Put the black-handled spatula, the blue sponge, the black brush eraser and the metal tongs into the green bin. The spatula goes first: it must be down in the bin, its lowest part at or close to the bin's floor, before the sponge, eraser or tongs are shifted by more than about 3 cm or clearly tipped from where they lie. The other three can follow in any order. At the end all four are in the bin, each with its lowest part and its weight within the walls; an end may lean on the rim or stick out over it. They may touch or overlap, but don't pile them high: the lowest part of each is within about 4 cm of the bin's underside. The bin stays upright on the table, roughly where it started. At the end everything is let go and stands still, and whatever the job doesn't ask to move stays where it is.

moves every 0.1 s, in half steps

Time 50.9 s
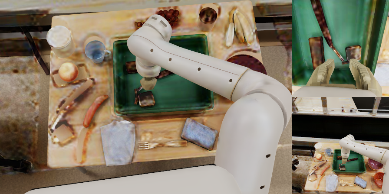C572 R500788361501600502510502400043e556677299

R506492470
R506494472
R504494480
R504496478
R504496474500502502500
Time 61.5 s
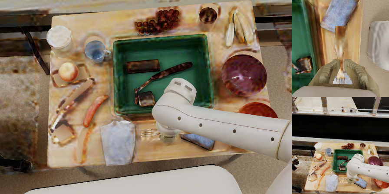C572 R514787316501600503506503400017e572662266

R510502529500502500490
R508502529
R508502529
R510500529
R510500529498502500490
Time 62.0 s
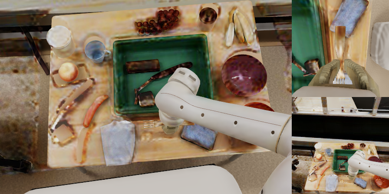C572 R517787323501600503505503400017e572664269

R510502529
R508502529
R510502527
R510502527500502500490
R510502527
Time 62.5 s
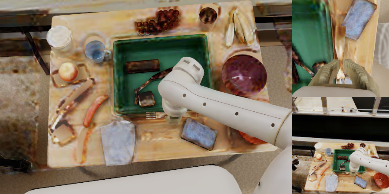C572 R519787330501600503504503400017e572666272

R508502529
R508502529
R506502523500502500490
R508504523
R510506525
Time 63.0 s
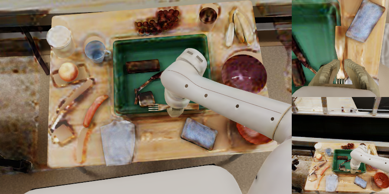C572 R521787337501600503502503400017e572668275

R510508527
R508510527498502500490
R510510529
R510510529
R508508527500502498490
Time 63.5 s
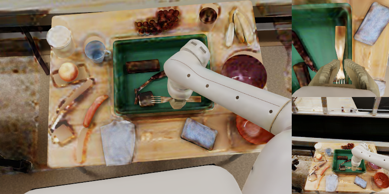C572 R523789343500600502502502400017e572671279

R506506521
R506512521
R508520521
R508522521
R506522521500502500490
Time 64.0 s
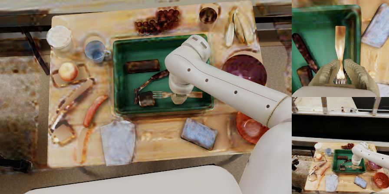C572 R525792349501600502500502400017e571674283

R506522523
R506522523
R504518518
R503520512
R503522510
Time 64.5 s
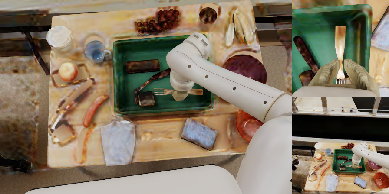C572 R526796353501600502500502400017e570677287

R503522508500502500490
R501520508
R501518508
R501518508
R503516508
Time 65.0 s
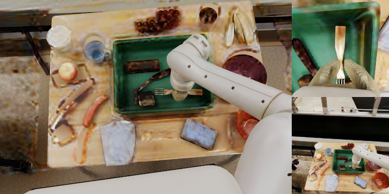C572 R526801354501600502499502400017e570680289

R501514506
R502510504
R502510504
R502512504
R500512504
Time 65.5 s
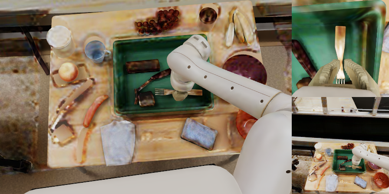C572 R527803355501600502499502400017e570682290

R500512504
R500512504
R502512502
R502512502
R502512504
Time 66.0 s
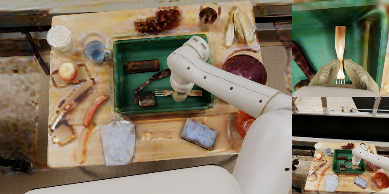C572 R527806355501600502499502400017e570683291

R500512504
R500510504
R502508502500502500516
R502506502500502500516
R500504502500500500513
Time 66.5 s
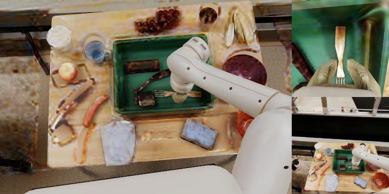C572 R527808355501600502498502400030e570685292

hold
hold
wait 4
R502480500502504500500
R502460500502506500500
R503430490500510500500
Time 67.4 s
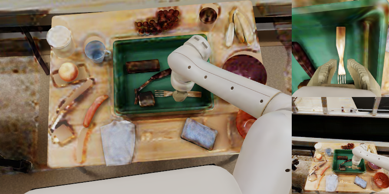C572 R527803355501600503495503400031e571681289

R506414480500512500500
R515410465500514500500
R524414448500516500500
R522446454500512500540
R517474467500508500540
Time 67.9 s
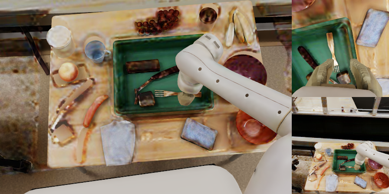C572 R531786347501600502484503401045e573670277

R510488471500506500540
R510488471500506500528
R510488471500506500515
R510488471500506500505
R508490473
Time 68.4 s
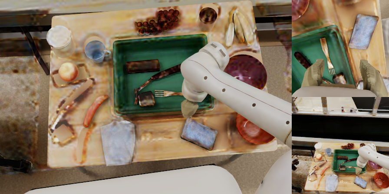C572 R534784340502600502479502402092e575667270

R508494473500504500500
R508498473500506500500
R510500471500506500500
R510500471500506502500
R510500471500506502500
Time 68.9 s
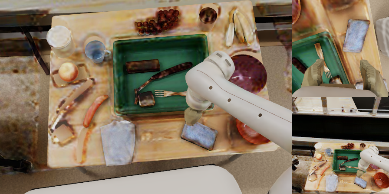C572 R537784333502600502474503403093e577665264

R513500469500506500500
R510500471
R510504473500504500500
R508510475500506500500
R510512475
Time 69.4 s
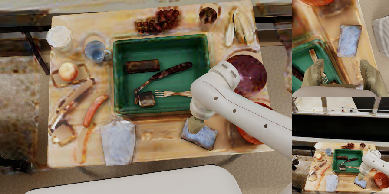C572 R539786327502600502470502405093e579663259

R510512475500504500500
R510512475500506500500
R508512477
R508512479500504500500
R505508484
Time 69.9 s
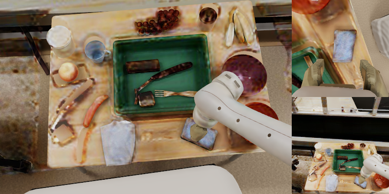C572 R542789322502600502466503406093e580663256

R503510490
R501514492500502500500
R501518492
R501516492500504500500
R503516492
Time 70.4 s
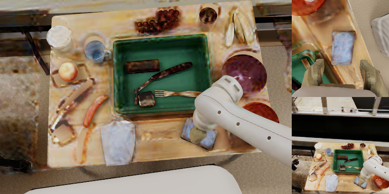C572 R542792321502600503464503407093e581665256

R503514492
R503512492
R502512494
R504512494498502500500
R503510492
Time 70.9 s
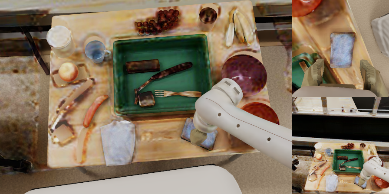C572 R543795320502600502463503407093e582666257

R501510494500502500500
R501510494
R502512494500502500500
R502512494
R502510494
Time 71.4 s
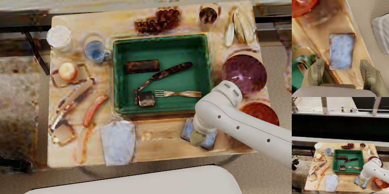C572 R543797319502600503462503407093e582667258

R502510494498502500500
R502510494
R502506496
hold
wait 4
R500514498
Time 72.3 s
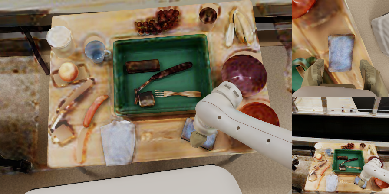C572 R543799319502600502461502408093e583668258

R500526498
R498530496
R498518498
R498514498
R500516500
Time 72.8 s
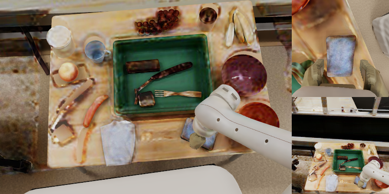C572 R543804318502600502461502408093e584671261

R500522500
R498524500
R498520498
R498516498
R500508500500500500460
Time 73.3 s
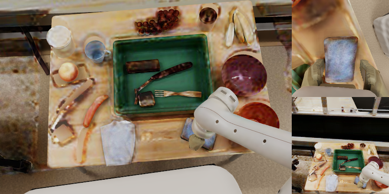C572 R543809318502600502461502408086e584674263

R500502500500500500460
R500500500500500500460
R500500500500500500460
R500500500500500500460
R500500500500500500460
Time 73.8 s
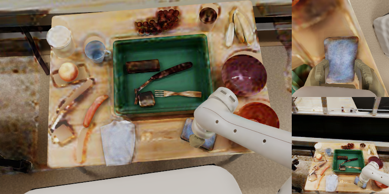C572 R543809318502600502461502408064e585674263

R500486500
R500472500
R500446500
R500428502
R500406504
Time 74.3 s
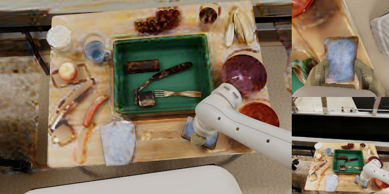C572 R543800318502600501462502408064e583668259

R500392504
R502430504
R502474504
hold
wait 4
R495488518500496500490
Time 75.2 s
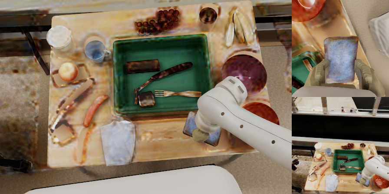C572 R543786318502600502462502408064e580661252

R491478535500494500490
R489484539502494500490
R491496531500494500490
R494500528500492500490
R492502527500494500490
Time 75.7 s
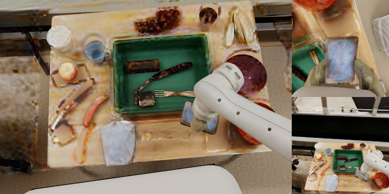C572 R541783326501600502467503406064e579662257

R494500528500494500490
R494500530500494500490
R494502526498494498490
R492504525498494498490
R492504527500494500490
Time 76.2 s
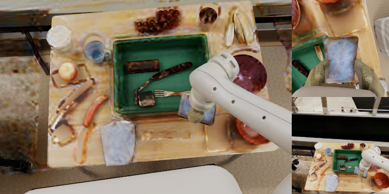C572 R538783333502600502472502404064e577664263

R494504530500494500490
R496504528500494500490
R494504530500492500490
R494504530500492498490
R492506529500494498490
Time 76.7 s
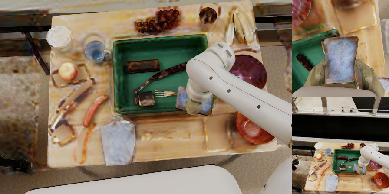C572 R536783341501600503478503402064e576667269

R494506520
R496508520500494500490
R496510524500492500490
R494514528498494500490
R494514528498494500490
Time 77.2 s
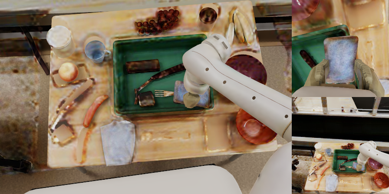C572 R535784347501600502483502401064e574669274

R494514528500492500490
R494514526500492498490
R494514526500494498490
R496510518
R499516514500496500490
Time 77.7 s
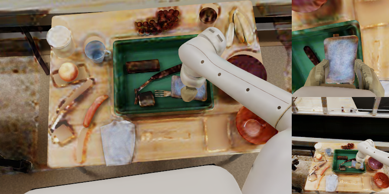C572 R533786352501600503489503401064e573672280

R499524516500494500490
R496530518498494500490
R495528518500494500490
R496528518500494498490
R496528518500494498490
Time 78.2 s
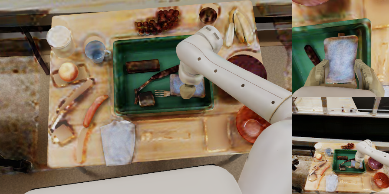C572 R532792356501600503494503400064e572676285

R497520512
R499520506
R501522506500498500490
R499526506
R499524506
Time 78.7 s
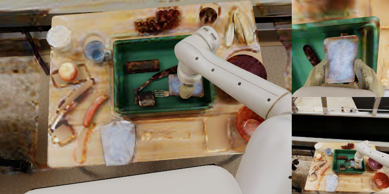C572 R532796358501600502496502400064e571679287

R500522504500498500490
R500518504
R500518504
R502516504500498500490
R502512502
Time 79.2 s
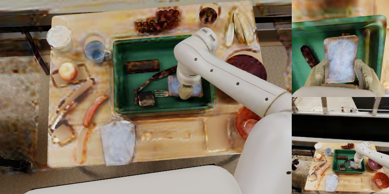C572 R531800358501600502497502400064e571682289

R502512502
R500514502
R500514500
R502514500
R502514500
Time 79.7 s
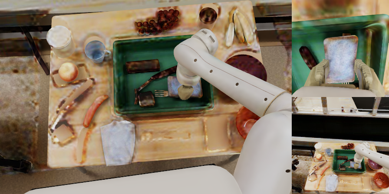C572 R531802359501600502497502400064e571683290

R502516500
R500514500
R502514500
R502514500
R502514500
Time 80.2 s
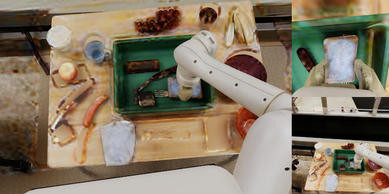C572 R531804359501600502498502400064e571684291

R500510500500500498516
R500508500500500498516
R500506500500498500514
R502506500
R502506500
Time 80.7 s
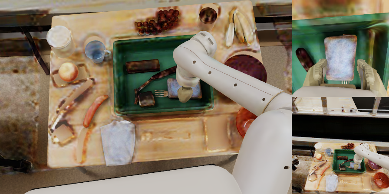C572 R531805359501600502498502400079e571685291

hold
hold
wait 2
R500478500
R500456500
R498416500
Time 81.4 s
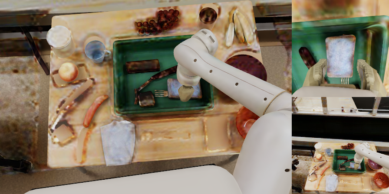C572 R532800358501600502498502400079e571682289

R498392500
R510380505
R520380506
R532384507
R538388507
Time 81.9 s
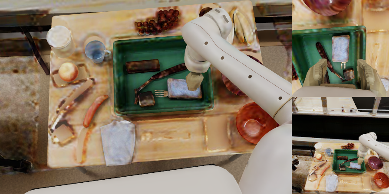C572 R536772359501600502499502400079e570670281

R526434504
R510476501
hold
hold
hold
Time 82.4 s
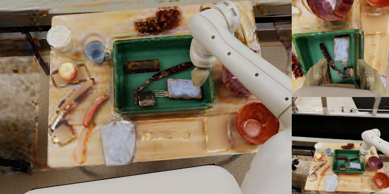C572 R538767360501600502498502400079e570667278

hold
hold
hold
hold
hold
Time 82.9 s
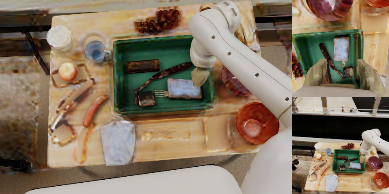C572 R538767359501600502498502400079e570667278

hold
hold
hold
hold
hold
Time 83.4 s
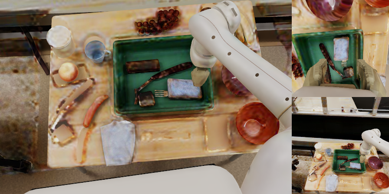C572 R538767359501600502498502400079e570667278

done
